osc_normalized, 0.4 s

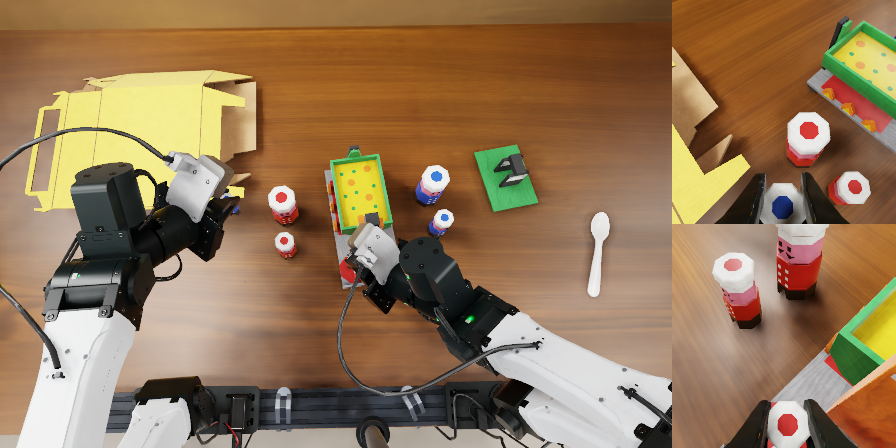R 228 -8 86, 48 64 -60, 80 -60 0, 19. L 295 180 194, 62 -48 -62, -61 -79 0, 19. Camera 61 29 791, 31 -1 -95, -2 -100 0

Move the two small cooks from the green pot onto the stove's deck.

[-0.005, 0.000, -0.001, 0.003, 0.005, 0.000, 0.87, 0.000, 0.000, 0.000, 0.000, 0.000, 0.000, 0.86]
